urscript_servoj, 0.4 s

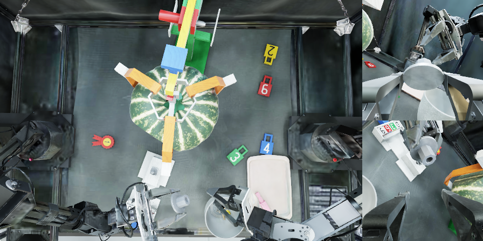R joints 41 -12 31 -58 46 32, -146 -88 227, 13 79 -60, 70 35 62, 48. L joints -42 24 30 -62 -83 10, -164 2 195, 33 -93 16, -89 -25 38, 54. Camera 0 -2 853, 9 0 -100, 1 -100 0
servoj([0.7081, -0.2110, 0.5450, -1.0137, 0.8101, 0.5667]) # right
rq_move(61) # right
servoj([-0.7319, 0.4178, 0.5266, -1.0762, -1.4447, 0.1745]) # left
rq_move(34) # left

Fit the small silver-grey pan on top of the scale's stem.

servoj([0.6165, -0.2962, 0.7566, -1.3473, 0.5754, 1.2460]) # right
rq_move(9) # right
servoj([-0.8319, 0.4429, 0.3894, -1.5223, -1.5737, -0.2007]) # left
rq_move(79) # left
